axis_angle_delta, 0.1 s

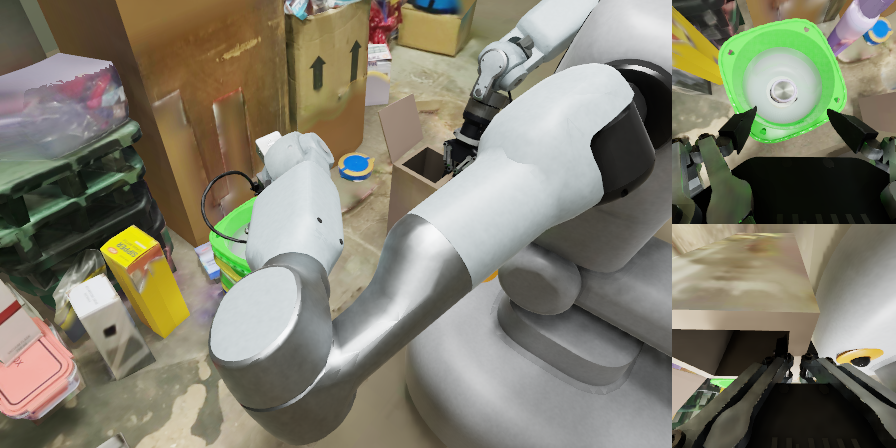R 262 -130 269, 1 48 -88, -100 9 4, 9. L 433 235 326, 37 -15 -91, -32 -95 3, 91. Camera -55 651 1053, 42 -51 -74, -77 -64 0

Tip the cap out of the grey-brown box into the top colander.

right position: -0.8 -1.7 -3.7; rotation: -0.18 -0.40 0.90 4.9; gripper: 0.0
left position: 2.8 0.2 0.5; rotation: 0.45 0.87 -0.19 8.0; gripper: 9.2
